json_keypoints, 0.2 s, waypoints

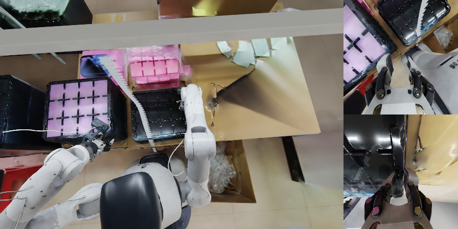R 461 -242 117, -5 7 -100, 5 -100 -7, 18. L 275 162 373, 43 -29 -85, -56 -83 0, 39. Camera 180 -138 1145, 24 -1 -97, -7 -100 0
{"right": {"points": [467.3, -249.7, 236.7, 460.3, -222.8, 118.4, 462.0, -260.5, 115.8]}, "left": {"points": [223.6, 196.9, 475.1, 258.4, 137.5, 372.6, 291.5, 185.9, 372.5]}}

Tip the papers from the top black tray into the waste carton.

{"right": {"points": [467.7, -248.3, 238.8, 462.1, -229.2, 120.0, 463.1, -249.6, 118.4]}, "left": {"points": [222.8, 196.5, 474.8, 258.2, 137.3, 372.2, 291.6, 186.3, 372.6]}}
